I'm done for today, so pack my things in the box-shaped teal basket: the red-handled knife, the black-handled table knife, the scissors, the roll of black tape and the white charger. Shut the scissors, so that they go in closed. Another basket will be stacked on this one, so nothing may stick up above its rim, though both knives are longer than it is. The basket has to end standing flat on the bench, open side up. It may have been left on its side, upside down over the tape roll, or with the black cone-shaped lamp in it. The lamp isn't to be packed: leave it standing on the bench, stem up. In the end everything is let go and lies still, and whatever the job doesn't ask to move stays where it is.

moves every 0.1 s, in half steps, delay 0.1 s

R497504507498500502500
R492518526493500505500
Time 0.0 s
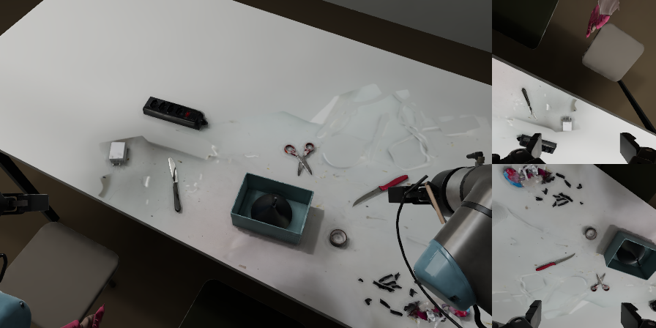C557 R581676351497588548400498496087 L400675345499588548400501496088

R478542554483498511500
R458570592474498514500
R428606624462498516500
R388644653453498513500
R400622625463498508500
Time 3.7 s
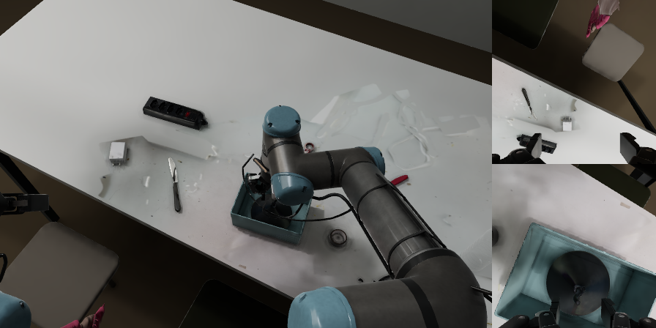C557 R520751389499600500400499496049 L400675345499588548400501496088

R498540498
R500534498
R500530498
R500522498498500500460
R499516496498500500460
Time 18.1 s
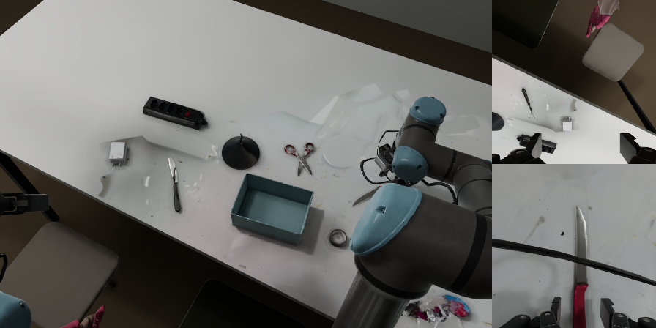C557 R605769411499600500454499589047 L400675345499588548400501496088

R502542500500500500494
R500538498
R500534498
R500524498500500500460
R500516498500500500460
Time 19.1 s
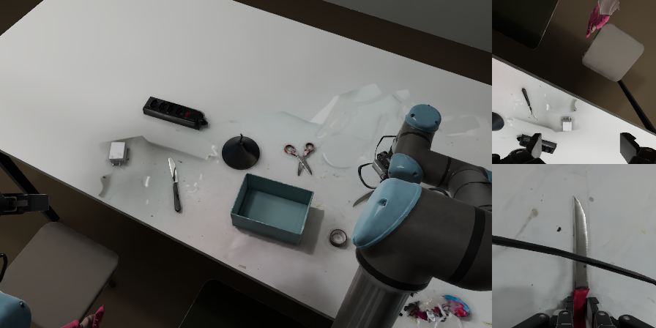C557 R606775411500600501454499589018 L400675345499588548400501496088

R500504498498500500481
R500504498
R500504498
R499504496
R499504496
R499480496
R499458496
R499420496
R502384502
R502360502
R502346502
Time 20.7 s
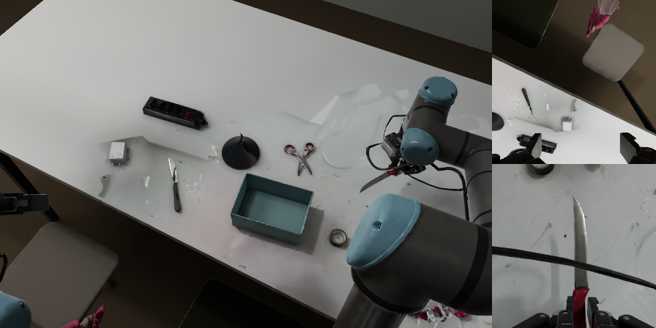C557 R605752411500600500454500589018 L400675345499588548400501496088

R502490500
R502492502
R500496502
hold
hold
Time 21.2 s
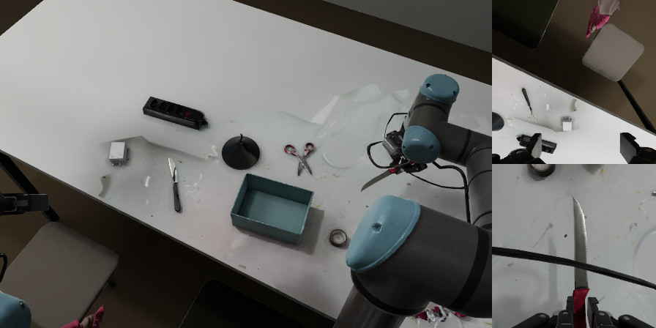C557 R606751411500600500454500589018 L400675345499588548400501496088

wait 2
R490502500500496500490
R466502503500484500490
R428504505500464498490
R383504504499442496490
R338504501499418496490
R297502495499398494490
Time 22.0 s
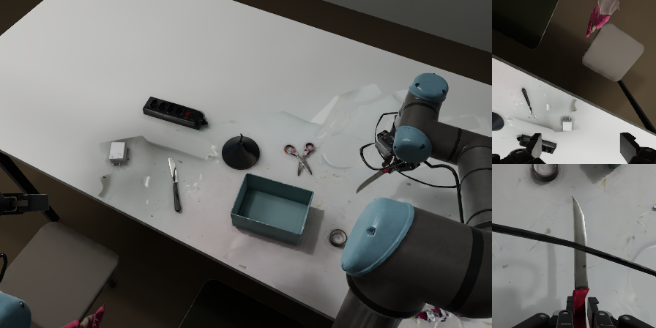C557 R596751412501600500440500580018 L400675345499588548400501496088

R265502484499380492490
R243502471499368492490
R297502473499396494490
R291504459499390492490
R289504448499386492490
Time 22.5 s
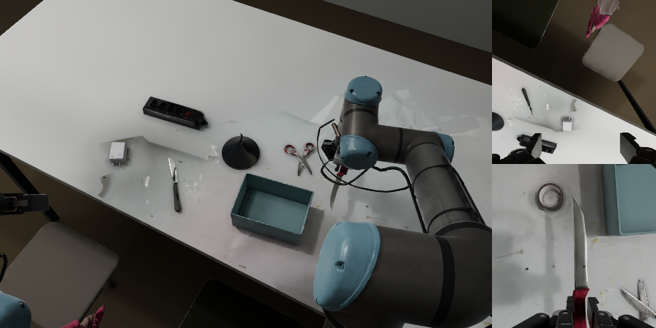C557 R562751410504600501405503532018 L400675345499588548400501496088

R275504434498376490490
R273504420498372490490
R284504414498376490490
R311504414499390492490
R345502425497408492490
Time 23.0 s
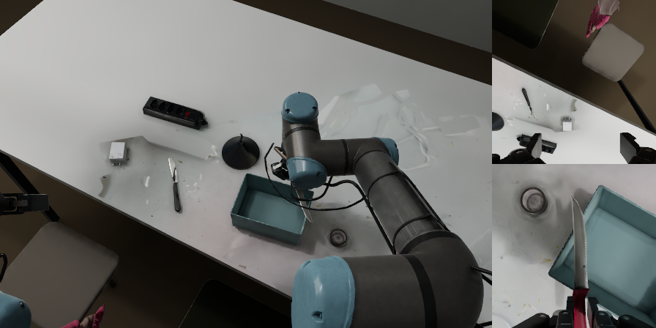C557 R533751401507600504403508476018 L400675345499588548400501496088

R388502441497432494490
R429502460499456496490
R460502476500474498490
R480502487500486498490
R491502491500494500490
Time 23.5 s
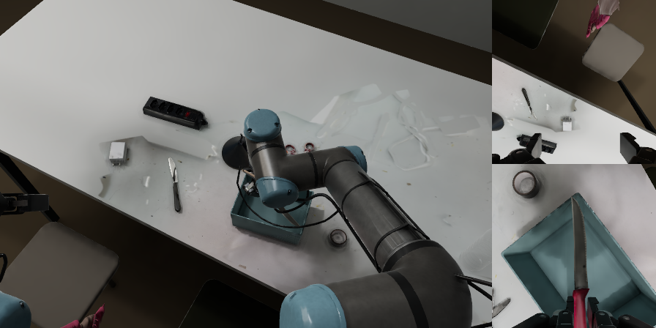C557 R516751393508600506417510445018 L400675345499588548400501496088

R495502495
R497502496
hold
hold
hold
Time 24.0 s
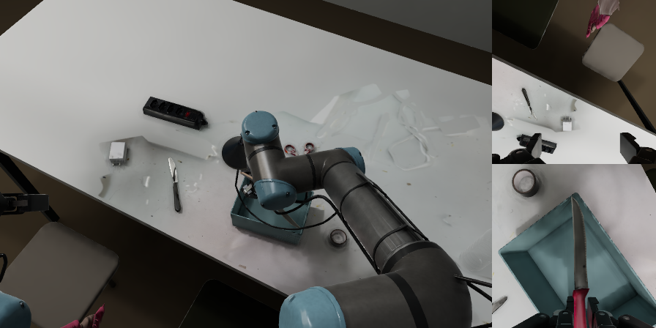C557 R515752392508600506418510443018 L400675345499588548400501496088

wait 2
R502510500
R502520500
R502532502
R502540502
R502544502
R502546500
R502548500
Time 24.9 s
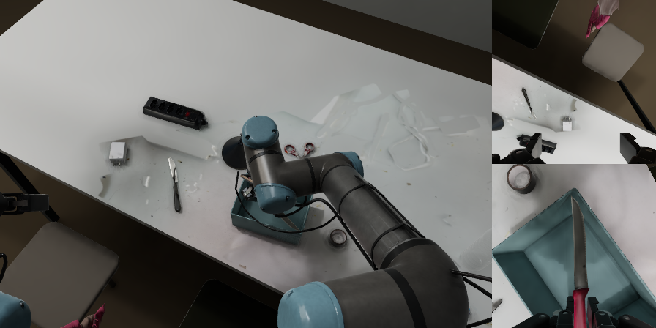C557 R515756392508600506418510443018 L400675345499588548400501496088

R502548500
R502548500
R502548500
R502548500
R502548500
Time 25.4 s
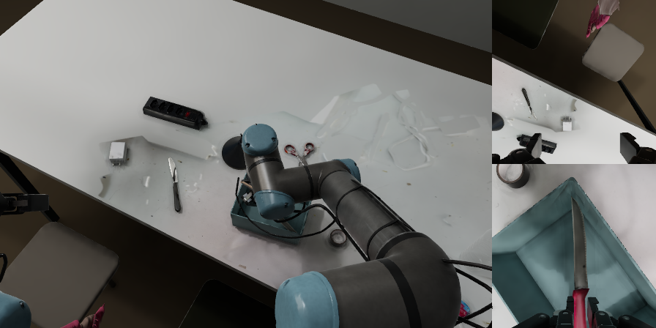C557 R515762392508600506418510443018 L400675345499588548400501496088

R502548500
R502548500
R502544502
R502540502
R502536502
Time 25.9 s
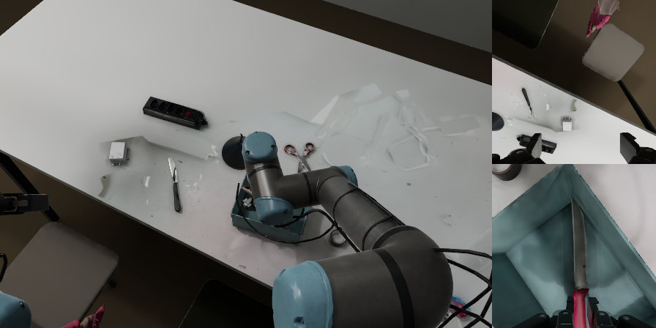C557 R515769392508600506418510443018 L400675345499588548400501496088

R502534500
R502526500500498498514
R502520500500498498511
R502512500500498498511
R502508500500500500511
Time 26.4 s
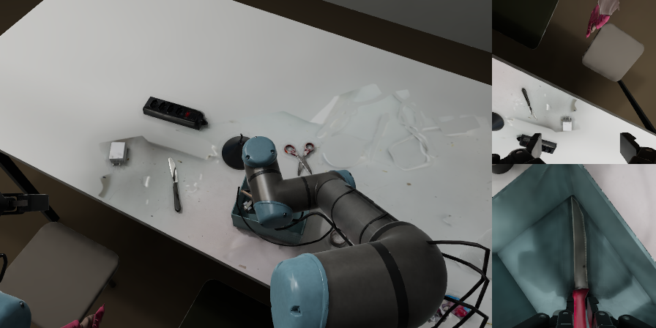C557 R516773392508599506418510443019 L400675345499588548400501496088

R502506500498500500509
R502504500
hold
hold
hold
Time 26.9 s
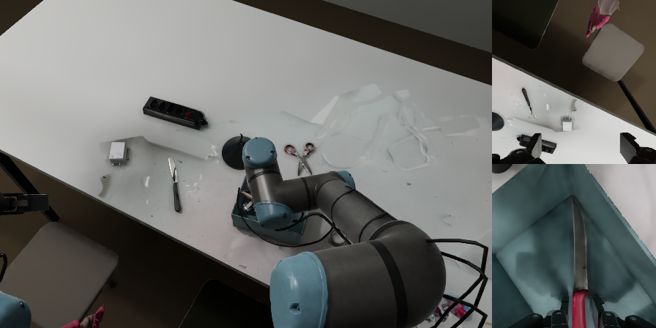C557 R516774392508600506418509443029 L400675345499588548400501496088

hold
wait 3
R498474498
R495450497
R495412497
R496380499
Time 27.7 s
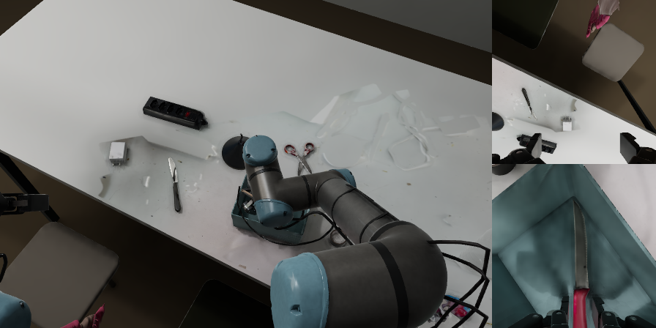C557 R516772392508600505418509443029 L400675345499588548400501496088

R496360499
R498346498
R498340498
R500336498
R500348498502500500540
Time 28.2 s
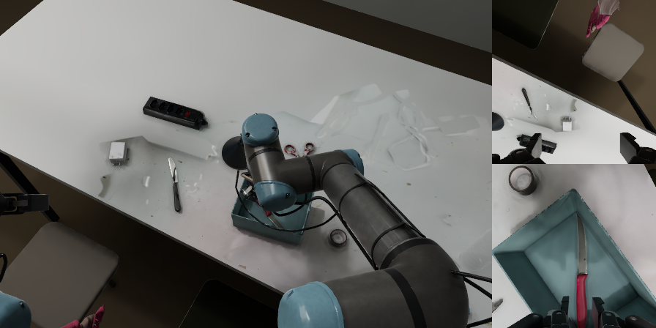C557 R515752392508600505418509443029 L400675345499588548400501496088

R500362498502500500540
R500400498502500500540
R500434498502500500540
R500462498500500500540
R500480498500500500533
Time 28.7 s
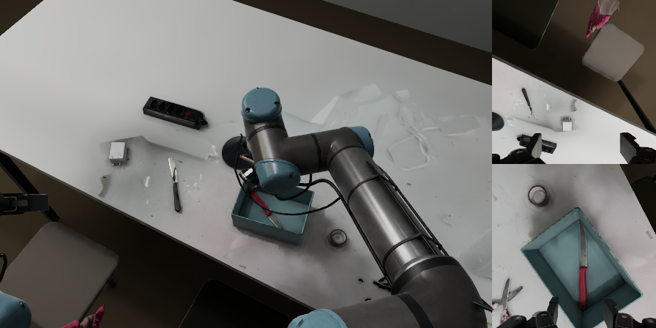C557 R515734392508600506418509443061 L400675345499588548400501496088

R500490498500500500519
R500494500500500500518
R500498500500500500511
hold
hold
